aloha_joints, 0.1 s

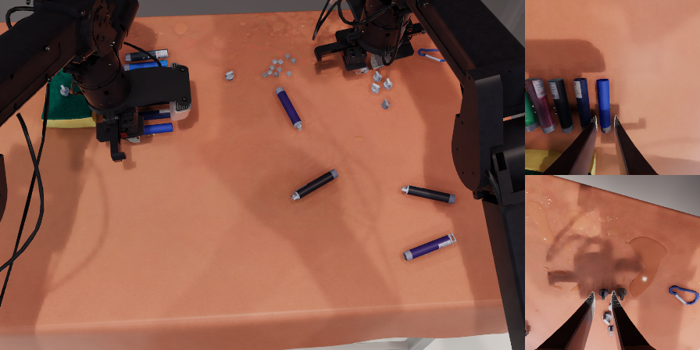R joints 14 147 130 -64 -1 0, 514 -181 17, 10 3 -99, 23 -97 0, 19. L joints -16 133 105 -58 6 68, 429 155 13, -2 -11 -99, -100 -7 3, 21. Camera -31 -9 850, 42 -2 -91, -4 -100 0
[-0.286, 2.319, 1.827, -1.008, 0.098, 1.187, 0.25, 0.252, 2.561, 2.273, -1.113, -0.010, 0.005, 0.23]

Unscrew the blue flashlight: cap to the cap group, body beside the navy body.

[-0.284, 2.325, 1.827, -1.000, 0.078, 1.192, 0.34, 0.251, 2.556, 2.271, -1.125, -0.007, 0.002, 0.32]
